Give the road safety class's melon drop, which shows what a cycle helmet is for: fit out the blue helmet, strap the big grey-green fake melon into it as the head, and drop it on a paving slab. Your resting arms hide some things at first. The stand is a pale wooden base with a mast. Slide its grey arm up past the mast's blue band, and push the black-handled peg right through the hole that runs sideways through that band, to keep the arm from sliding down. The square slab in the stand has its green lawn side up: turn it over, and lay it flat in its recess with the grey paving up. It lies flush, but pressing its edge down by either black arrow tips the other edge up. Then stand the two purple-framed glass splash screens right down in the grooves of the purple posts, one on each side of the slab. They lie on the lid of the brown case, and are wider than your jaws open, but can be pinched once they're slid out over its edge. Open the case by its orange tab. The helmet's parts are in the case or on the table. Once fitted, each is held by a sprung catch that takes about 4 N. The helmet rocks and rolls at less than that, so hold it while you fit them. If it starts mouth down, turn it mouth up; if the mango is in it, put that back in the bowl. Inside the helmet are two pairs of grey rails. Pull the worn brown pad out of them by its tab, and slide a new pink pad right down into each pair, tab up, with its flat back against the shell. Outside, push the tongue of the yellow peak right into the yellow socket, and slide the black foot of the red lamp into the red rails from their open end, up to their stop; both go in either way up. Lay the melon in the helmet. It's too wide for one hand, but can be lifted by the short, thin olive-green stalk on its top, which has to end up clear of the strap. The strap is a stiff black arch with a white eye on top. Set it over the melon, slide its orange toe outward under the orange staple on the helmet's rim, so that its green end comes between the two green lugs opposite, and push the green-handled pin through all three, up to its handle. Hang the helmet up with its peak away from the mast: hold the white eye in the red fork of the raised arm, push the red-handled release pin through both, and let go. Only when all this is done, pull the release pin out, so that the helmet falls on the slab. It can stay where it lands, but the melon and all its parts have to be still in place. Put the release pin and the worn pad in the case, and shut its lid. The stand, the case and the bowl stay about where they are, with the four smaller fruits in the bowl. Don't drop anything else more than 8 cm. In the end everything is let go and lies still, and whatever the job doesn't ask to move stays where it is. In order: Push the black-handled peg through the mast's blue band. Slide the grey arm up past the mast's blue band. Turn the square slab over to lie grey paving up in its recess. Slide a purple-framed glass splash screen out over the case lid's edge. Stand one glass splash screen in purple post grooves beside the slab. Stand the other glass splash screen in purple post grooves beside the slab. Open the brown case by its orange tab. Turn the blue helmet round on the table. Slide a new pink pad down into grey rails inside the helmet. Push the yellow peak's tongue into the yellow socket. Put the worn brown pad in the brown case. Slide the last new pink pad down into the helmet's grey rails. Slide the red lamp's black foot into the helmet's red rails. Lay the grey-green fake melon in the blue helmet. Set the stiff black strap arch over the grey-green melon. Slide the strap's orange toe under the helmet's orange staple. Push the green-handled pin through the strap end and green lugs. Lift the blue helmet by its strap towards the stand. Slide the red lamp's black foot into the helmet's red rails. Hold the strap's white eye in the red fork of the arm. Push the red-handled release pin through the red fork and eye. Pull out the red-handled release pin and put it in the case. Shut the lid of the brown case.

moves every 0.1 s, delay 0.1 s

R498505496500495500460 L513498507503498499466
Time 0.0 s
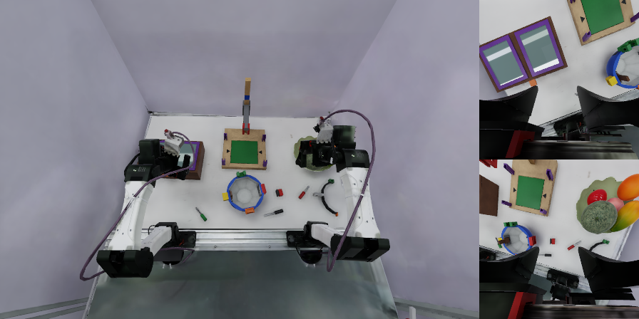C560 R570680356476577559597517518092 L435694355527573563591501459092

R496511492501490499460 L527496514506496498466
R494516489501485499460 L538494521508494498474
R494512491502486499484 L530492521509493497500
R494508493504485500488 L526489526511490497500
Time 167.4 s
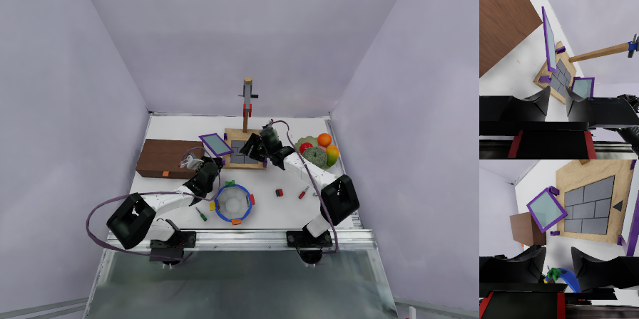C560 R508704381453564560578562495060 L475716375498536593550420532034

L497514515504494490500
L496515516503496493500
L496517514501497496500
L496515512501499496500
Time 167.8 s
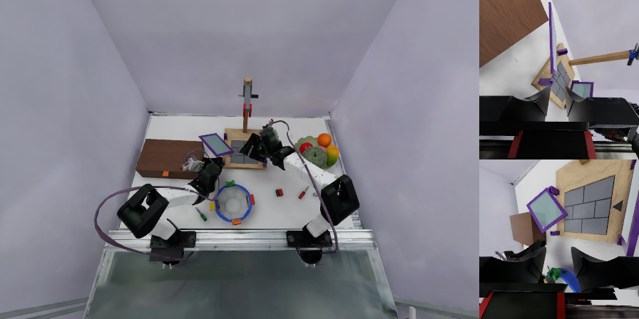C560 R508704381453564560578562495060 L475719379496534594544416532034

L499512510501500496500
L500510509501500496500
L501511508
L501511508
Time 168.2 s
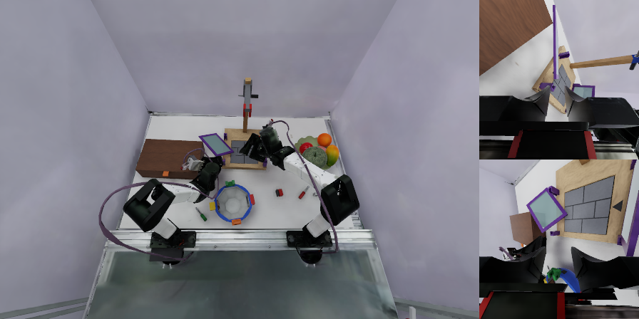C560 R508704381453564560578562495060 L474721381495533594543415532034

L501509509
L501506507
L501504505
L501503503
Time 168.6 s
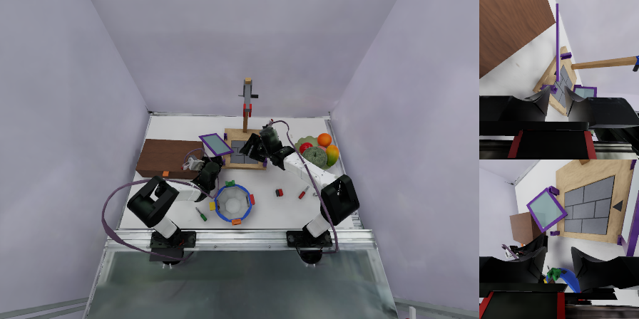C560 R508704381453564560578562495060 L474723383495533594542415532034

L501504503
L501505503
L500505502
L500505502
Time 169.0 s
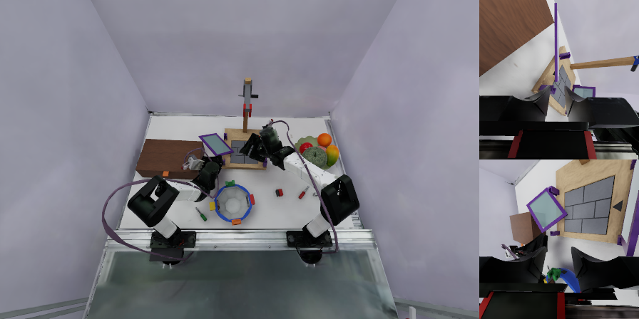C560 R508704381453564560578562495060 L475723383496533594542415532034

L501502501
hold
hold
hold
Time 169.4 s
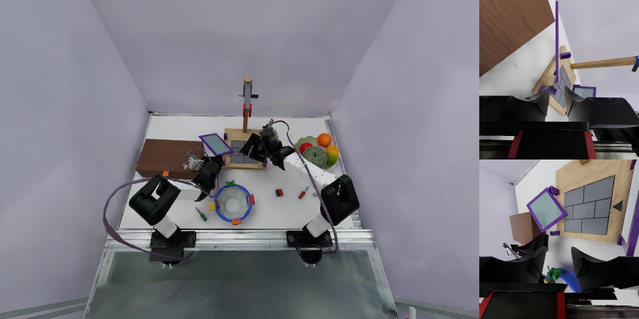C560 R508704381453564560578562495060 L475723384497533594541414531034

hold
hold
L499502499
L499502499
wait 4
L499503506
L498506513
L498506518
L500502520
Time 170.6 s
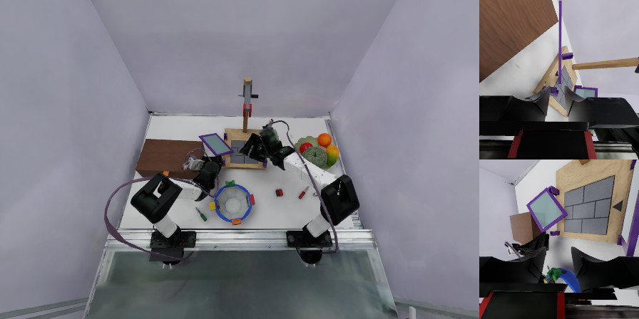C560 R508704381453564560578562495060 L474726385495534594541415533034

L503495519
L504493513502502500500
L504494511502502501500
L503496510502502501500
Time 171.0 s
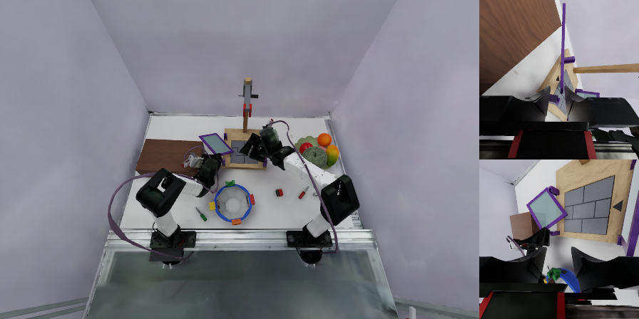C560 R508704381453564560578562495060 L473727389495535594540415534034

L503497512
L502498513
L502496513
L503494510502502501500
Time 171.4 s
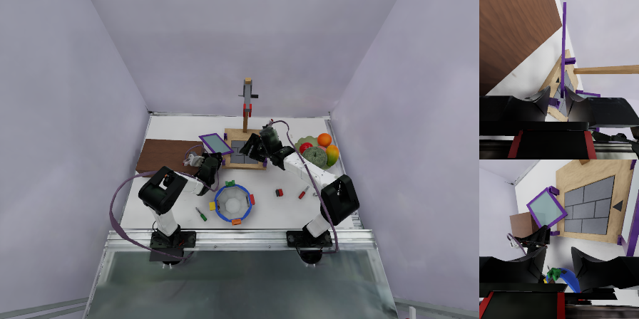C560 R508704381453564560578562495060 L473729392495535594540415534034

L503494507502502502500
L503494505501502502500
L502494504
L502494504
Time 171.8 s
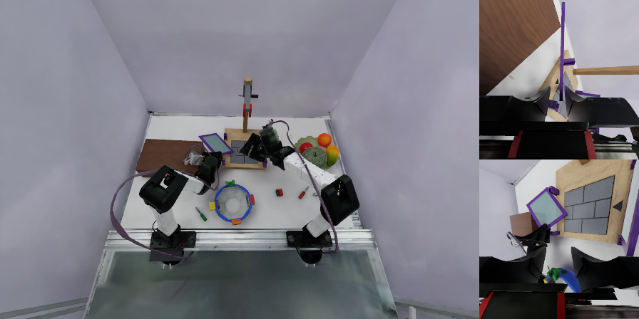C560 R508704381453564560578562495060 L473729393496535594540414533034

L502495503
L501496503
L501497502
hold
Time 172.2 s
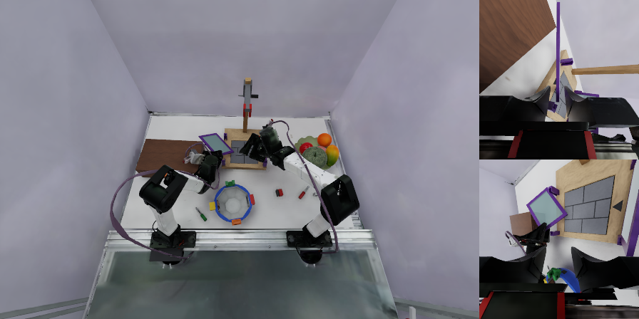C560 R508704381453564560578562495060 L474727394497533594541414532034

hold
hold
L499500499500500500466
L500500499500500500466
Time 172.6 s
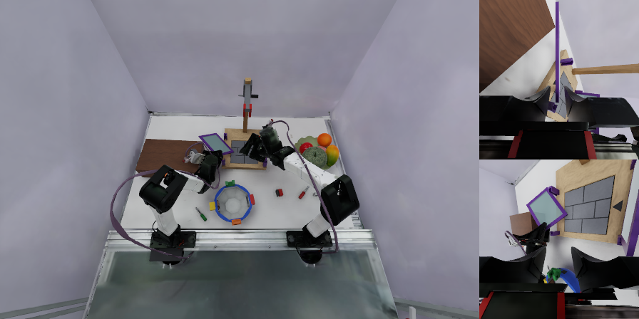C560 R508704381453564560578562495060 L474727394497534594542415532028

L500499499500500499477
L499502498500500500495
L499502498499500500495
L499502498500500500495
L499502498
L499502499
L499502498
L499502498
L499502498
L499502499
L499501499
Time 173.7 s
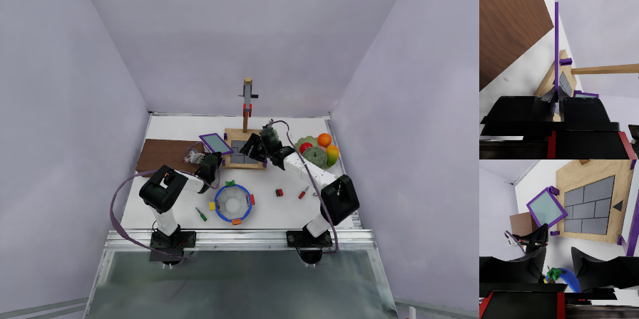C560 R508704381453564560578562495060 L474727394497533594541414531006

hold
hold
L498487497
L496473495
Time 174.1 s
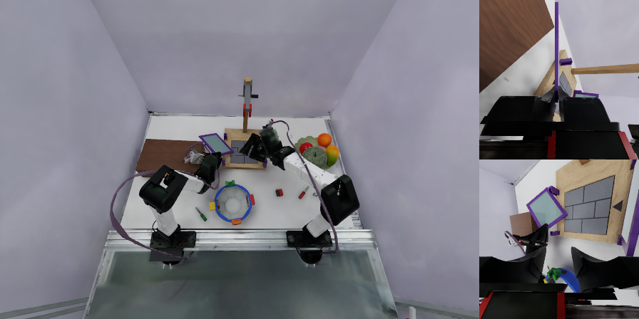C560 R508704381453564560578562495060 L474727394497533594541414531006

L496460494498501503495
L497450496498503505495
L502444501498507509495
L507441506496510512495
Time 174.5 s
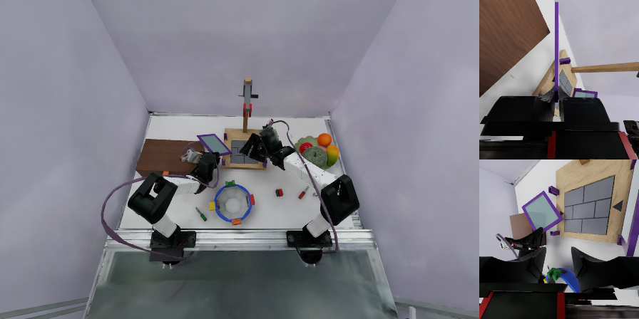C560 R508704381453564560578562495060 L472719390497538592547419535006

L511441508495513516495
L512442506494515518495
L511447503492516520495
L509450501492516520495
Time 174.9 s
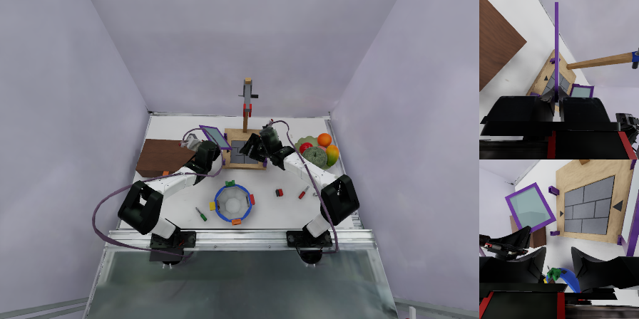C560 R508704381453564560578562495060 L475705392503544590563430533006

L508453500492516521495
L507456499492516521495
L507463500492516521495
L507471501491516521495
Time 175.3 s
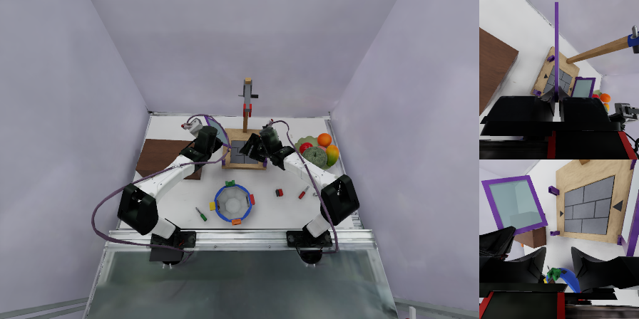C560 R508704381453564560578562495060 L476694392506551586578444528006

L508481500490517522495
L508485499489517522495
L509487499490517521495
L509487499491517521495
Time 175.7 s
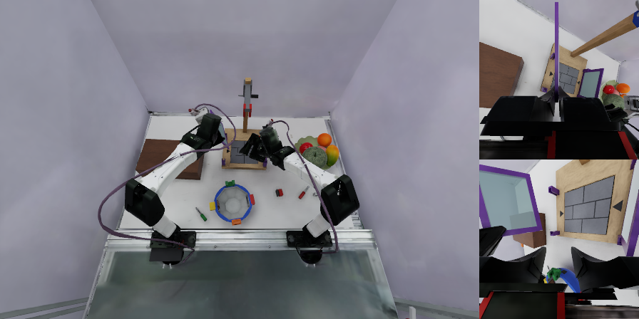C560 R508704381453564560578562495060 L478689393507563577593467519006

L508490499492516521495
L509492499492516521495
L510493498492516520495
L511493497493516519495
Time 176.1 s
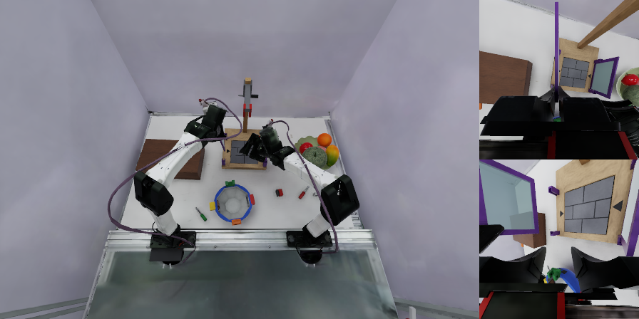C560 R508704381453564560578562495060 L478688393505571570598485509006

L509495497495513514495
L506497497497510510495
L505496497499506506495
L506496500502504503495
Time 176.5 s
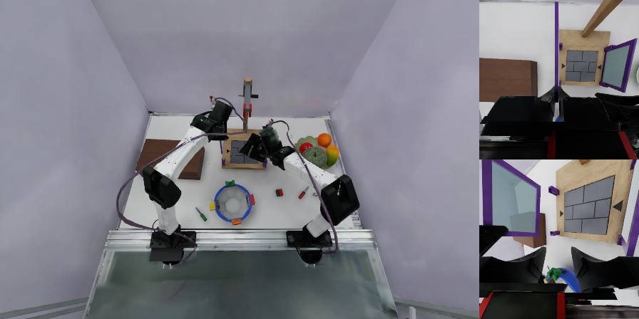C560 R508704381453564560578562495060 L479690392502577564600500497006

L509495503503502500495
L510495504504502499495
L510495504504501499495
L510495504504501499495
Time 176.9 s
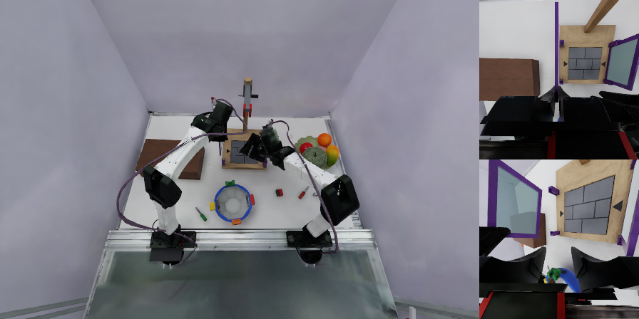C560 R508704381453564560578562495060 L478691391501578562600502495006

L510494504505501498495
L510493505505501498495
L510493505505501498495
L509489505505500498495
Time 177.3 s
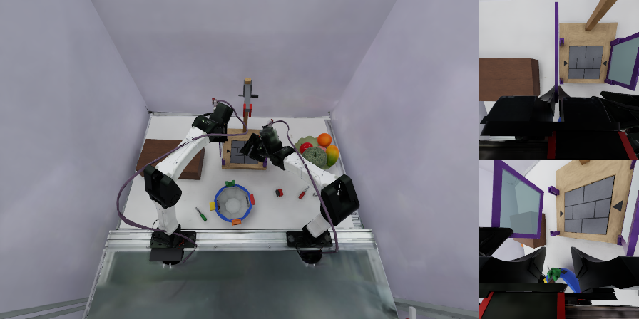C560 R508704381453564560578562495060 L478693391501579562600503495006

L506490505505500498495
L502492504504499499495
L499493504503499499495
L498494503
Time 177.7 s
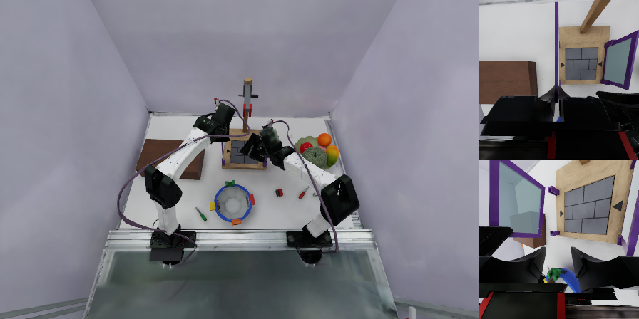C560 R508704381453564560578562495060 L481692392504577564600501493006

L497495501
L497495501
L498495501
L498495500
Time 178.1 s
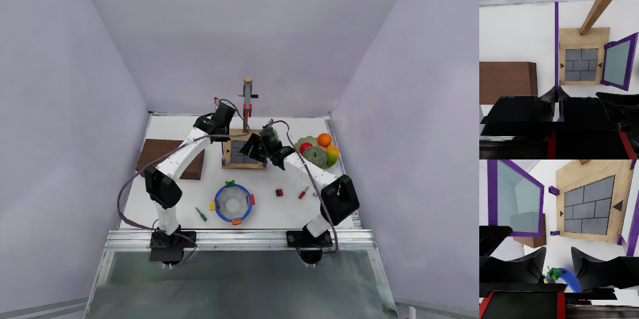C560 R508704381453564560578562495060 L481691392503576565600501494006

L498496500
L498498500
L498498499
L499498499
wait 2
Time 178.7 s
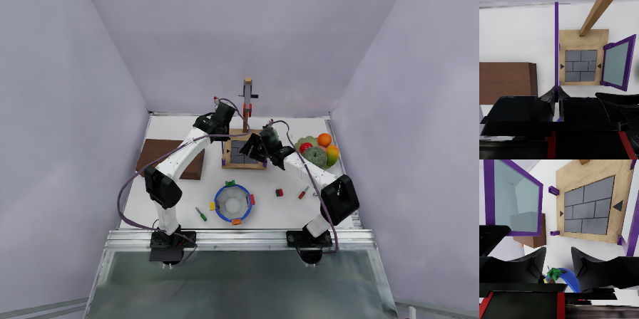C560 R508704381453564560578562495060 L481691393503576565600501494006

hold
L499501498
L499501498
L499501498
L499501499
L499504499501499499495
L500507500503499497495
L499512498503499497495
L498516498502499498495
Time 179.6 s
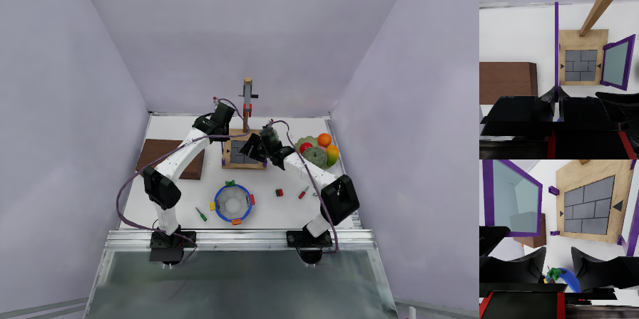C560 R508704381453564560578562495060 L480691392504575566600501494006

L501515501
L503513504
L503512505
L503511504
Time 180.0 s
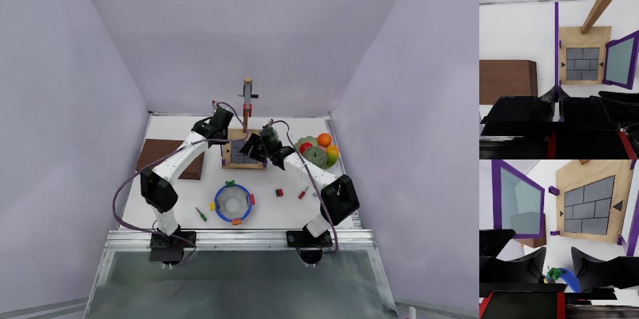C560 R508704381453564560578562495060 L480694390504575566600501494006

L503511503
L503511503
L502511503
L502511503
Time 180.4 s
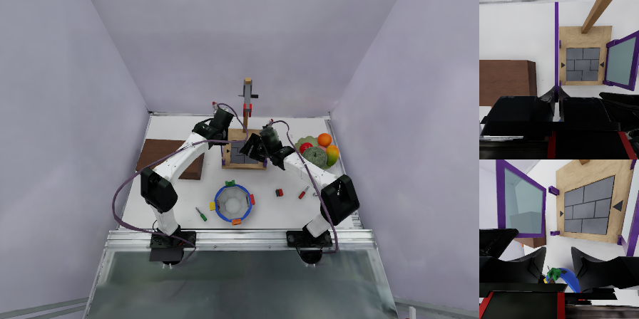C560 R508704381453564560578562495060 L480695391504575566600500494006

L502511503
L502511503
L502511503
L502512502
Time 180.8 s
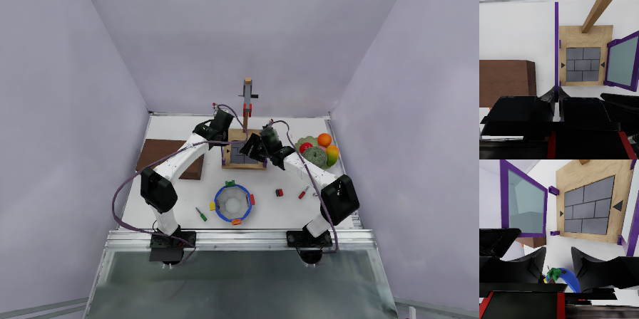C560 R508704381453564560578562495060 L480697391504575566600500494006

L502512502
L502512502
L502511503
L502511503
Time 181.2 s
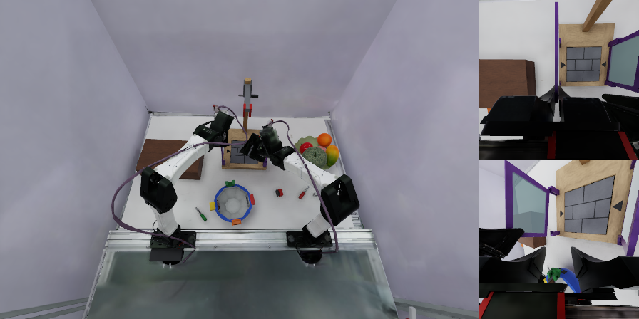C560 R508704381453564560578562495060 L480699391504575566600500494006

L502511502
L502513501
L501511501
L501508501
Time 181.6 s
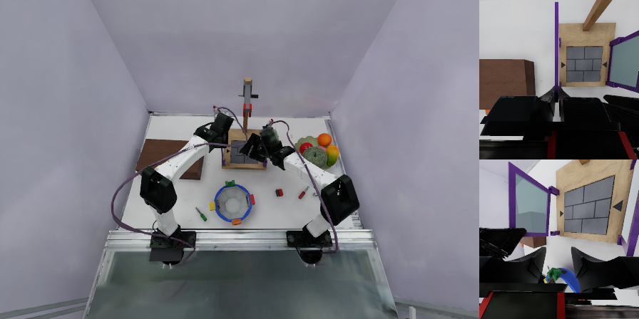C560 R508704381453564560578562495060 L480701390504575566600500494006

L502506502
L502505502
L502506502
L501507501
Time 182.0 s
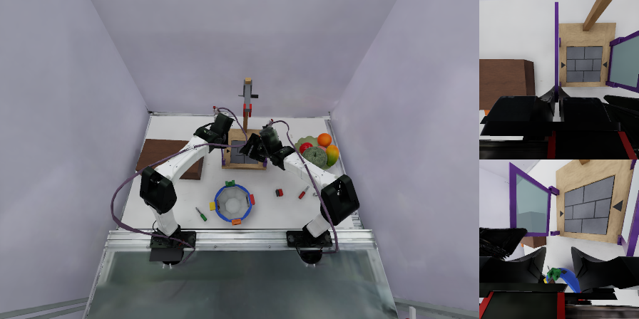C560 R508704381453564560578562495060 L480701391504574567600500494006

L501506501
L501504501
L502500501
L501499501
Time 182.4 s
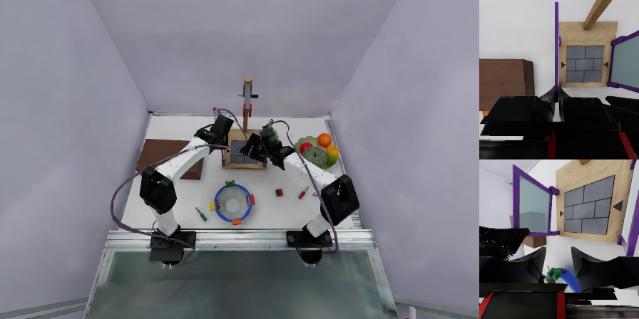C560 R508704381453564560578562495060 L480703391504574567600500494006

hold
hold
hold
L502500503502500499495
L502499506506500498495
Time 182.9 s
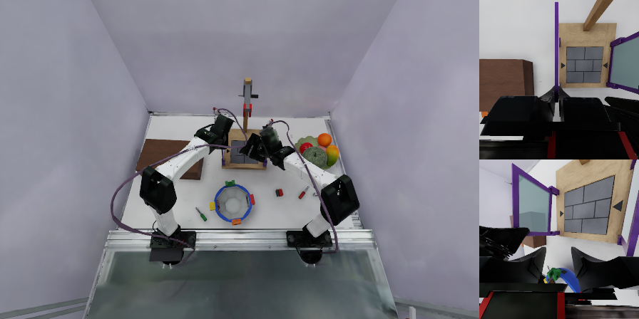C560 R508704381453564560578562495060 L480703391504574567600499494006

L502501505507500498495
L501501503508500498495
L501501502508500499495
L500501501508499500495
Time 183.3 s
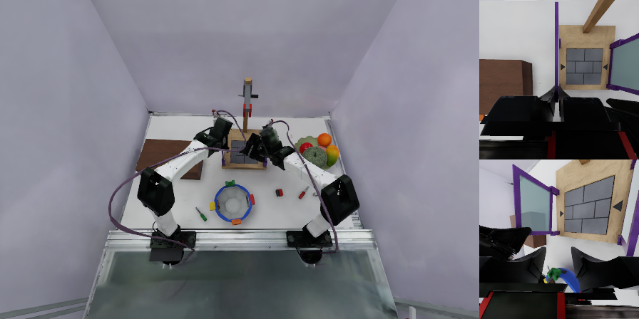C560 R508704381453564560578562495060 L480705391505571570600498495006

L500501501508499500495
L501502500508499501495
L501502500506500502495
L500502499504500502495
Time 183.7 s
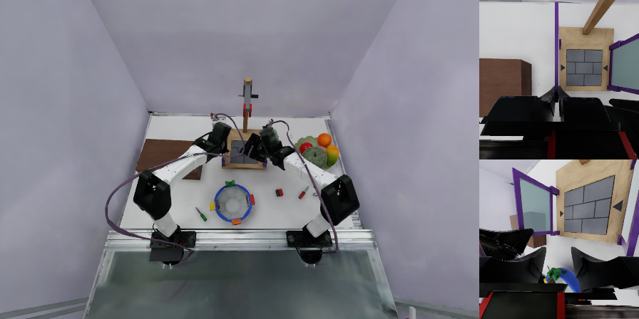C560 R508704381453564560578562495060 L479707390506567574600496495006

L500502498503500503495
L499503497502500503495
L499503498502500503495
L499502498501501503495
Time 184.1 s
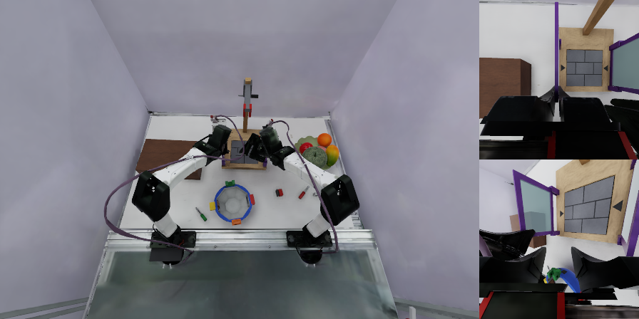C560 R508704381453564560578562495060 L479708389506565575600496496006

hold
L499500499501501503495
hold
L501504501502500502495
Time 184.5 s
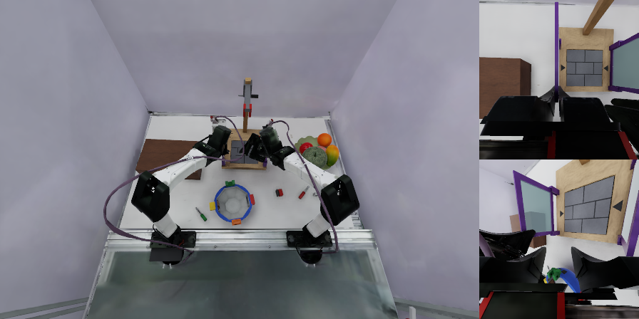C560 R508704381453564560578562495060 L479708389506565576600496496006

L503507502503500502495
L503512502
L503514501
L502512501
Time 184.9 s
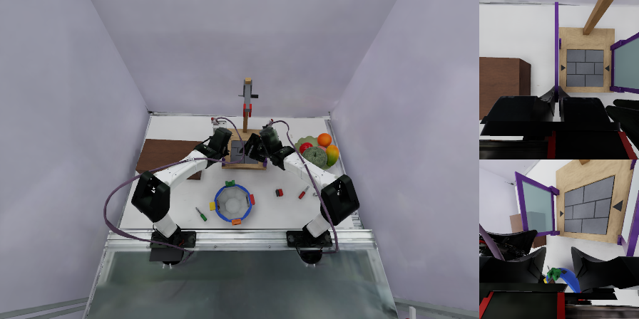C560 R508704381453564560578562495060 L480710389505564577600497496006

L502512501500501501495
L502512502
L502512501
L502514501
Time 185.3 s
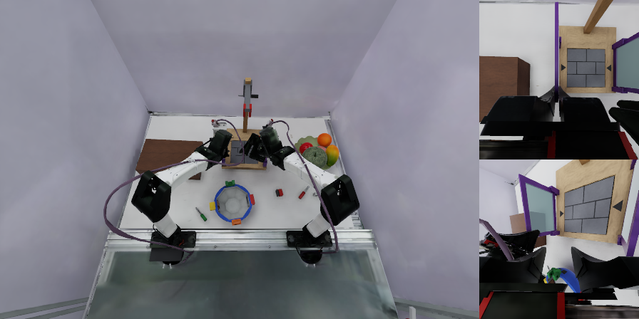C560 R508704381453564560578562495060 L480712389505563577600497496006

L501515500498501502495
L501515500498501502495
L501514500497501502495
L501514500497501502495
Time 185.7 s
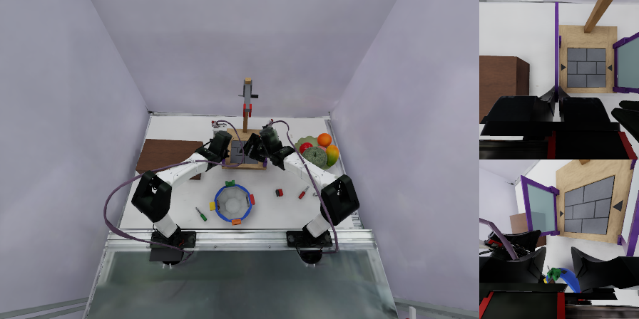C560 R508704381453564560578562495060 L480713389505563578600497495006

L501513500497501502495
L501513500497501502495
L501513500497501502495
L501513500497501502495
L501513500497501502495
L501511500498501502495
L500507500
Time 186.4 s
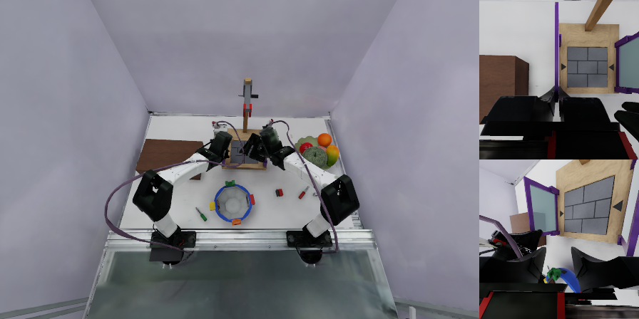C560 R508704381453564560578562495060 L480716389505564577600498495006

L500503499
L500503499
L500503499
L500503499
L500503499
L500503499
L500502499
L500503499
L500502499
L500502499
L500503499
L500502499
L500502499
L500502499
L500502499
L500502499
L499502499499500500521
L499503498499500500521
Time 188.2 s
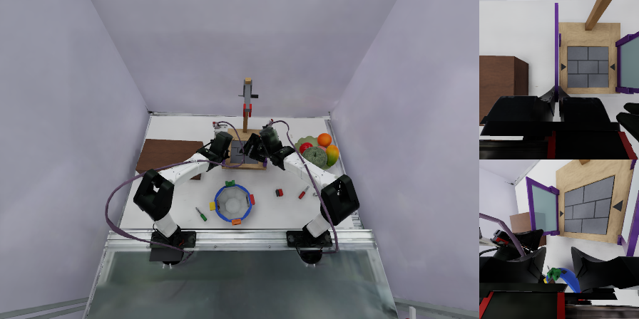C560 R508704381453564560578562495060 L480716389505563577600499495006

L499502498499500500519
L499498498
L500493500
L501493500
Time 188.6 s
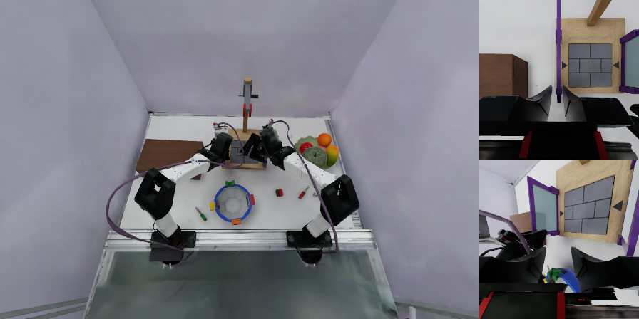C560 R508704381453564560578562495060 L480718388504565576600500495026

L499483490
L498473479500499498500
L490471467500496494536
L482472460500493491536
L478483464500491491527
L474494465498488490500
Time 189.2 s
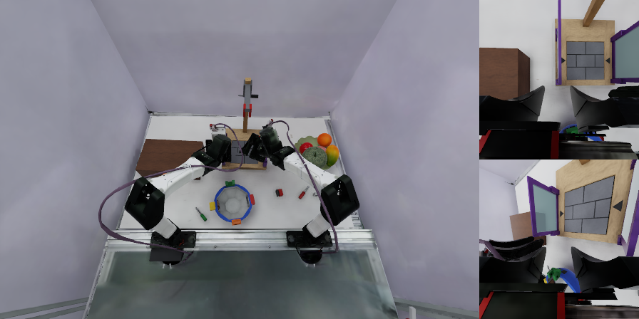C560 R508704381453564560578562495060 L478710380507563577600495495061

L473501465497487488500
L470504462497486487500
L467500462498485484500
L466497465499484482500
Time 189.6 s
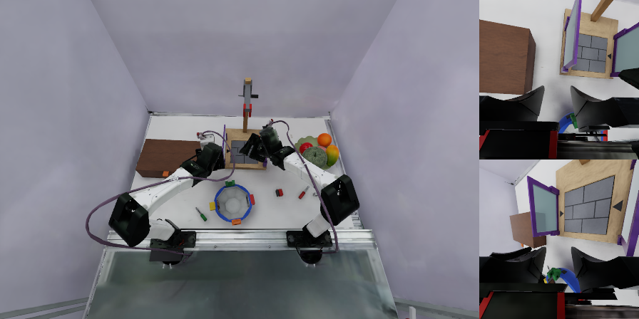C560 R508704381453564560578562495060 L470710368507564577598483505061

L470499470499485483500
L467502471497484482500
L467504471496484481500
L472506476495487484500
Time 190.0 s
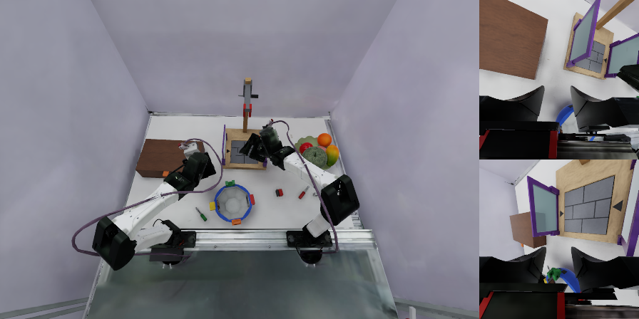C560 R508704381453564560578562495060 L460708360506561579593468519061

L470505476495486483500
L469506477495486481500
L475509480495489485500
L473508481495488483500
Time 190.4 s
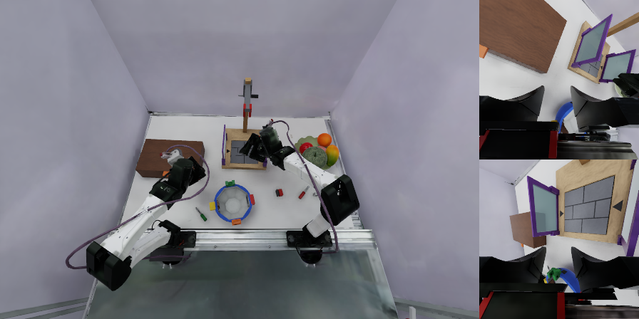C560 R508704381453564560578562495060 L451707355504561579584455530061

L474507482495489481500
L467510483495487478500
L462509483495485476500
L468510487496487475500
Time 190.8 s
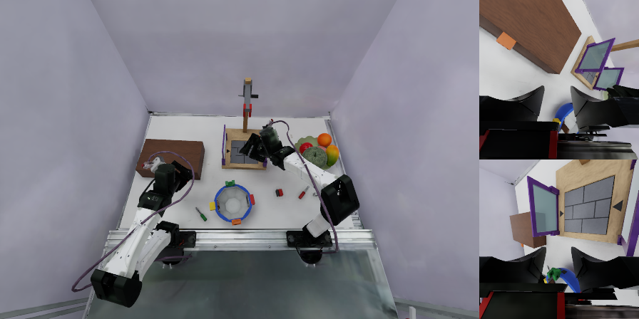C560 R508704381453564560578562495060 L439707351500560580569443544061

L473512491496490474500
L476516498496491473500
L477516503498492472500
L479515511500493473500
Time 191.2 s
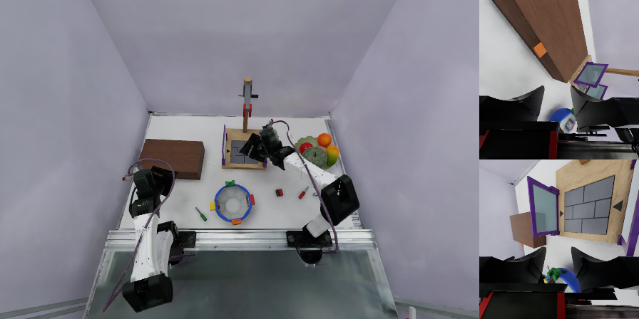C560 R508704381453564560578562495060 L425710350496563578545432557061

L482511516502494476500
L486505519505496481500
L494498516507498487500
L494496515507498489500
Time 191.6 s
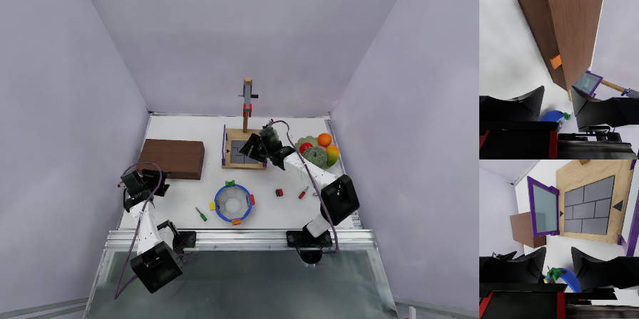C560 R508704381453564560578562495060 L417717352501567574523428565061

L493495513506497491500
L490499513504496490500
L490499511504496491500
L492497510504497492500
